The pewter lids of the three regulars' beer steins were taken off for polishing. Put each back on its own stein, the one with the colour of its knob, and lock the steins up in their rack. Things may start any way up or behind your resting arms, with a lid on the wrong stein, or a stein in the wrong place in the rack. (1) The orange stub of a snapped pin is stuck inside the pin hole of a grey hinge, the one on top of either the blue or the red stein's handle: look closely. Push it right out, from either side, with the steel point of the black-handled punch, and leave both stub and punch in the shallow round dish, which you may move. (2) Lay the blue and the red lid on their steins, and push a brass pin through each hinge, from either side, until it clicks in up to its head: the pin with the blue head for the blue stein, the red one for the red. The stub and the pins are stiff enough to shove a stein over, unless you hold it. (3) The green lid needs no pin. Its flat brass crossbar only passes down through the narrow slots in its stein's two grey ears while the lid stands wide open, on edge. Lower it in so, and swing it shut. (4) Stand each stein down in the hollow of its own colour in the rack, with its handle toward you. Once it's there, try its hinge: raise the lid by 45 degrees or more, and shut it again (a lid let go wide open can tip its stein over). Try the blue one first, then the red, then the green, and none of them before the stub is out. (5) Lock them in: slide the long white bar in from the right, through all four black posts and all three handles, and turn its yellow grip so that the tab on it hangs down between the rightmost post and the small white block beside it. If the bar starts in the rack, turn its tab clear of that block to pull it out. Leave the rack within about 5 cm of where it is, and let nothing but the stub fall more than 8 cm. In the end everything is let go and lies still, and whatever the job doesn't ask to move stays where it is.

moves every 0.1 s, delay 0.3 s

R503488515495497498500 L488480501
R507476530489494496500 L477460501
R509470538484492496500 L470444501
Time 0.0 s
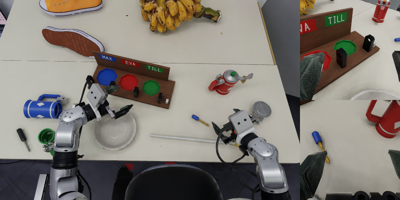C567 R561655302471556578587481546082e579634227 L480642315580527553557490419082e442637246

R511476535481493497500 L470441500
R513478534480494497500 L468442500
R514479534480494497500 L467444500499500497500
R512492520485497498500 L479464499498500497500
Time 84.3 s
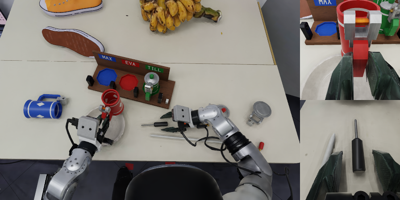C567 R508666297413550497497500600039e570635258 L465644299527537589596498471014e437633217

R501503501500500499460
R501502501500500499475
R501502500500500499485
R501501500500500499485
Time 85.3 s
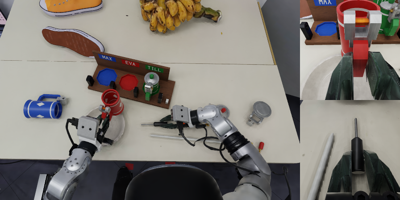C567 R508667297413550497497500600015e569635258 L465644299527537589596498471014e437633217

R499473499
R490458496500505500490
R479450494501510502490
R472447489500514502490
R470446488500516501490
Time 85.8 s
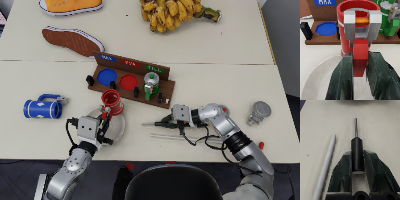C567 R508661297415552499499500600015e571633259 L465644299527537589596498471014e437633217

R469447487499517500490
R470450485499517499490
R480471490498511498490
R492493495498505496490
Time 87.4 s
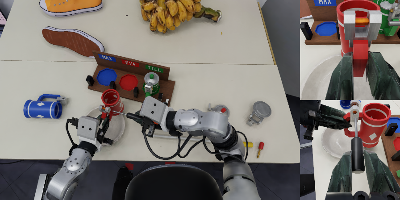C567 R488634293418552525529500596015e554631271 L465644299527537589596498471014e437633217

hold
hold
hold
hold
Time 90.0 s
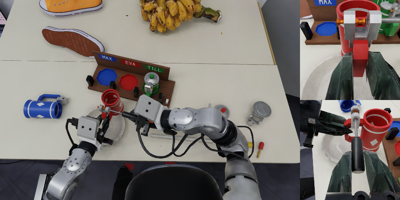C567 R485633294418552525529500596015e556628273 L465644299527537589596498471014e437633217

hold
hold
hold
hold
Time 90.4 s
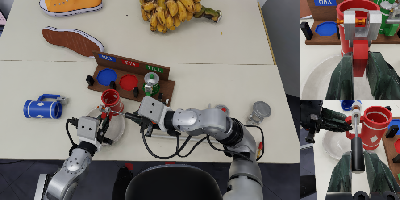C567 R486633293418552524528500596015e559626272 L465644299527537589596498471014e437633217

hold
hold
hold
R498501501500501499490
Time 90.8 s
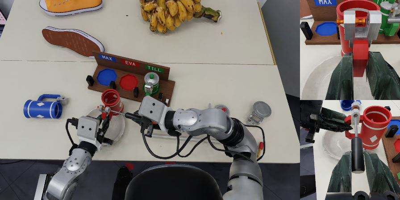C567 R487633293418552525529500596015e559626273 L465644299527537589596498471014e437633217

R496500501
R496500501
R498501501
R496501502
R494500502
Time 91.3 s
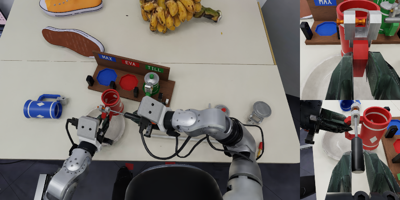C567 R486633293418552525530500596015e559626273 L465644299527537589596498471014e437633217

R494500503
R494500504
R492500504e497494504
R492499504e497494504
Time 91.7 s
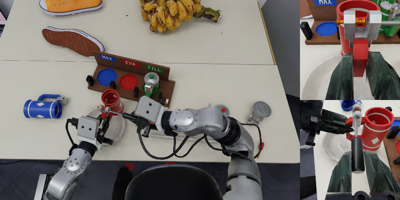C567 R484633293419552525529500596015e557626274 L465644299527537589596498472014e437633217

R495499502
R497499501
R498499500
hold
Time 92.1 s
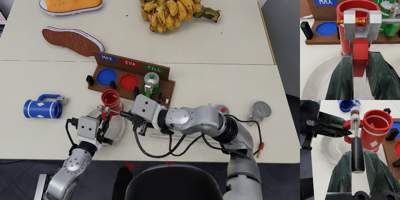C567 R482633295419553525530500595015e556625274 L465644299527537589596498472014e437633217

hold
hold
hold
R503499499
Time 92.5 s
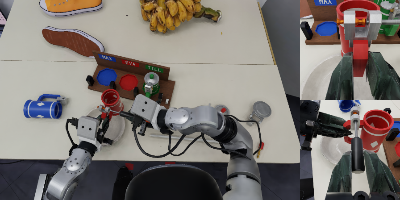C567 R482633295419553526530500595015e556624274 L465644299527537589596498472014e437633217

R506499498
R508499498
R509500497
R509500497
R510500497
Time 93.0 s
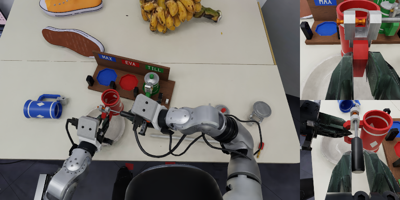C567 R483633294419552526530500595015e557624274 L465644299527537589596498472014e437633217

R507501497
R504501498
R502501499
R502501500
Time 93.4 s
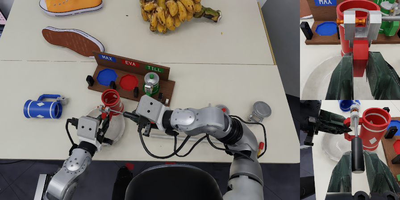C567 R486633294419552526530500595015e559624273 L465644299527537589596498472014e437633217

R502501500
R502501500
R502501500
hold
hold
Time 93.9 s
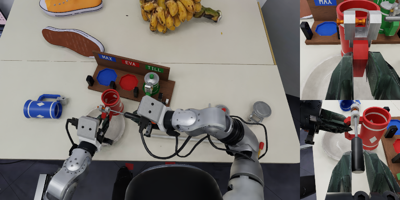C567 R486633293419552525530500596015e560624273 L465644299527537589596498472014e437633217

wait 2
R498501500
R496501500
R496501500
R498501501
R496500503
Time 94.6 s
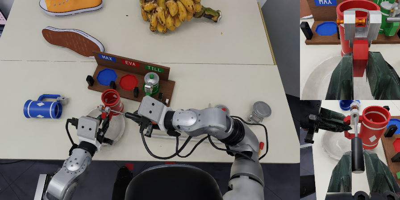C567 R486633293419552525529500596015e560625273 L465644299527537589596498472014e437633217

R493500504
R493500504
R493500505
R492499505
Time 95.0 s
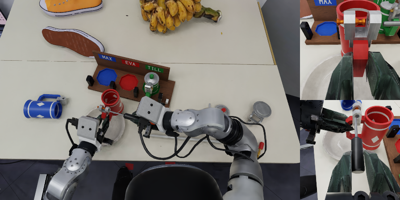C567 R485633293418553524529501596015e559625273 L465644299527537589596498472014e437633217

R500500500500500500490 L502499499
R500500500 L503499499
R499499498 L504499499
R497498499 L502499499
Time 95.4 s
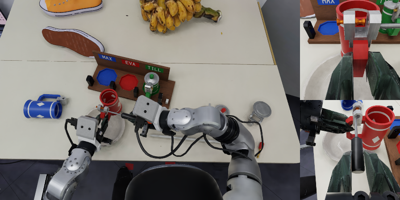C567 R484634294419554524529501596015e557625274 L464645299525538589596499474014e437633217

R497498500 L502499499
R499498499 L502499499
R501498499
R500497500501499502490
R500496502501498503490
R499496502501498503490
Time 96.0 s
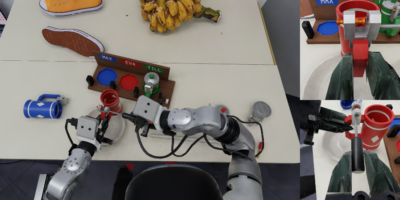C567 R484634294419554524529501596015e558625274 L465644299526537589596498472014e437633217

R498496501
R497497501
R497497501
R497497501
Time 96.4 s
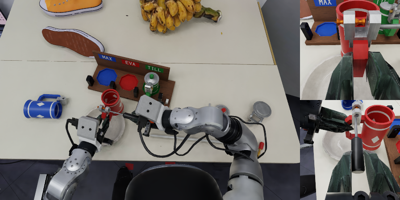C567 R485634294418553523527501596015e559624273 L465644299527537589596498471014e437633217

R498497501
R498497501
R498497500
R498497500
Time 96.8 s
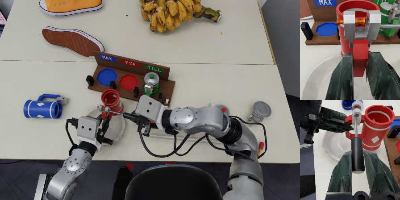C567 R485634294418553523527501596015e559625273 L465644299527537589596498472014e437633217

R499498500
R499498500
R499498500
R502498499
R505498498
R506499496
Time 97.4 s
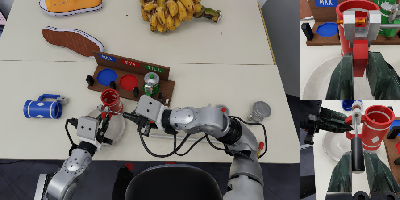C567 R485634294418552523527501596015e559625273 L465644299527537589596498472014e437633217

R506502497 L497500501
R504502498 L496500501
R503503499 L497500501
R503505499 L498499501
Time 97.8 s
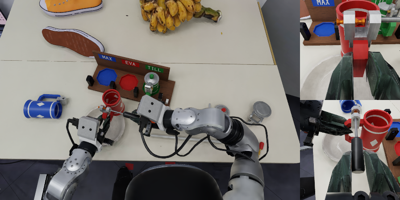C567 R485633294417550524528500596015e560625273 L466644299529537589595498470014e437633217

R504505499 L498499501
R503505499 L499499501
R503504499
R502503500
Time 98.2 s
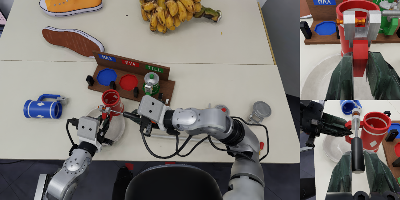C567 R485632294416549524528500596015e560625273 L465644299528538588596498471014e437633217

R501502500
hold
hold
hold
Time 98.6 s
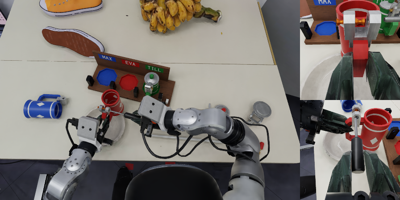C567 R486633293417551523527500596015e560625273 L465644299528537589596498471014e437633217

hold
R499501501499501499490
R498501502499502497490
R498501502499502497490
R498500500
hold
R498499499
R498498499
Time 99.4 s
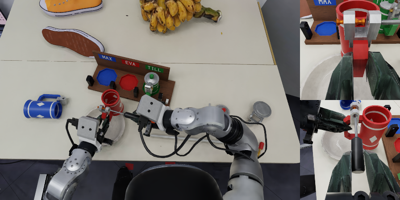C567 R486633294419554525530501596015e559624273 L465644299527537589596498471014e437633217

R498498499
hold
hold
hold
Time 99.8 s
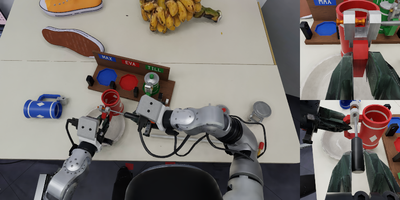C567 R486633294419554525530501596015e559624274 L465644299527537589596498471014e437633217

R499499501
R498499501
R496500502
R494500502
R495500503
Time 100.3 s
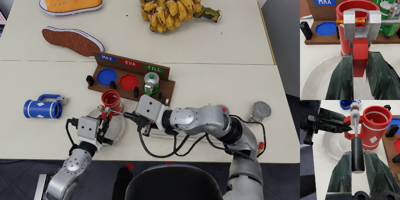C567 R485633294419554525529501596015e559624274 L465644299527537589596498471014e437633217

R495500503
R494500503
R493500503
R493500503
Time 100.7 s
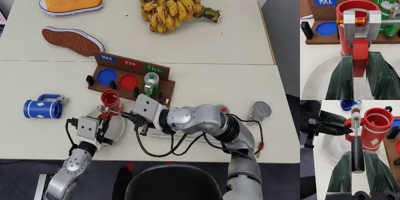C567 R483633294419554524529501596015e557624275 L465644299527537589596498472014e437633217

R492500503
R492500503
R492500503
R492499503
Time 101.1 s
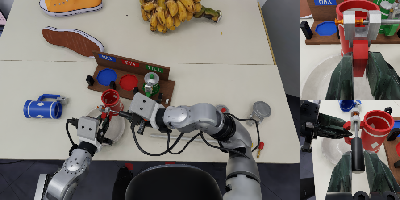C567 R481633295420554524530501596015e555623276 L465644299527537589596498471014e437633217

R493499502
R493500503
R492500503
R493500504
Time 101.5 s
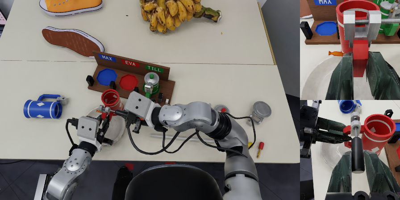C567 R479633296420554524530501596015e552623276 L465644299527537589596498471014e437633217

R495500502
R498499501
hold
hold
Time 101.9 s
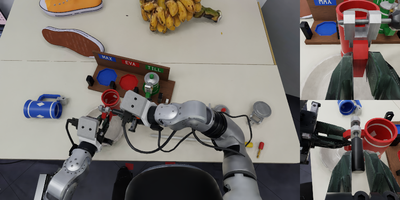C567 R476633297419554524530501596015e551623277 L465644299527537589596498471014e437633217

hold
R507500498
R514501495
R513500495
R513500495
R513500496
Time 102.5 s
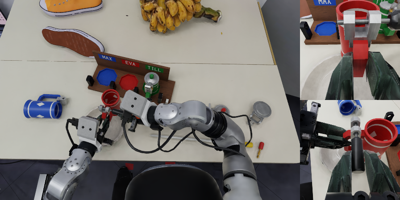C567 R478633296419554524529501596015e552623277 L465644299528537589596498471014e437633217

R513500495
R509500497
R508500497
R508500497
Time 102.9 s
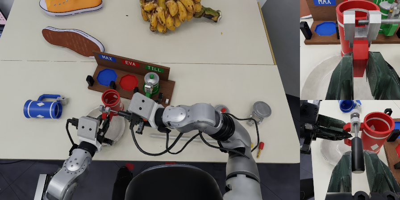C567 R482633295419554525529500596015e555624275 L465644299528537589596498471014e437633217

R509500496
R509500496
R509500496
R507500498
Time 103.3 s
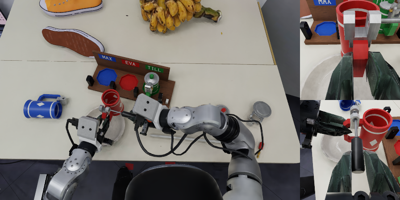C567 R484633294419554525529500596015e558624274 L465644299528537589596498471014e437633217

R504500498
R502501499
R502501499
R502502500
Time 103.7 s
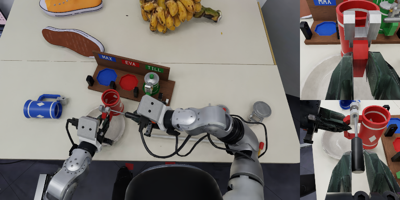C567 R486633294419554525530500596015e560624274 L465644299528537589596498471014e437633217

R502501500
hold
hold
hold
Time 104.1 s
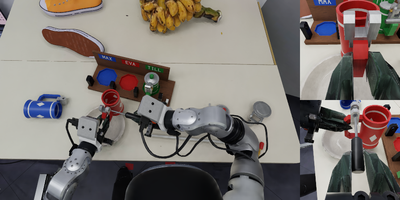C567 R487633293419554525529500596015e560624273 L465644299528537589596498471014e437633217

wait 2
R489507501500500498490 L486496504501502500490
R477513502501499495490 L472492508501504499490
R469519504502499493490 L460489511502504499490
R479515506502501494490 L469490509
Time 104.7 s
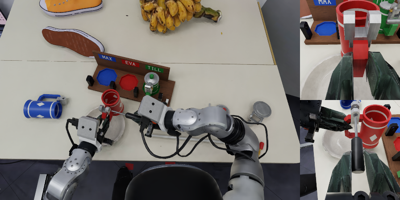C567 R486633293420554525529500596015e558624274 L465644299529537588595498470014e436632217

R482518506502502494490 L467493504501503500490
R479521505502501495490 L463496499501505501490
R474525505503500494490 L454497498501505502490
R481519505503500495490 L465496499502503501490
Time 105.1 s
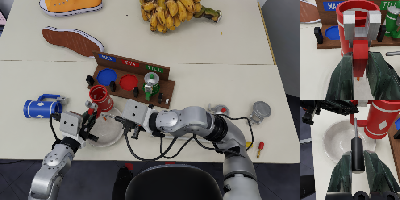C567 R478639293423559524528498596015e550625276 L454641301534535587593496465014e434629216

R484520505503500496490 L466500494501504502490
R482523503502500496490 L465505488500505502490
R480525503502500496490 L461508485499505502490
R484522503502500496490 L468505488499504502490
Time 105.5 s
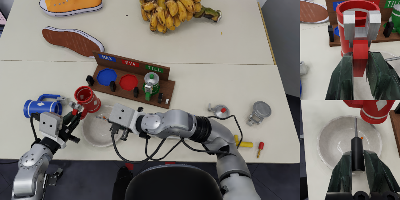C567 R471647294427563525528495596015e544626276 L443641300540534585591497458014e433626215

R490519504503500498490 L480502493
R492517502 L490499497
R493516501 L496497499
R494513499501498499490 L496498500
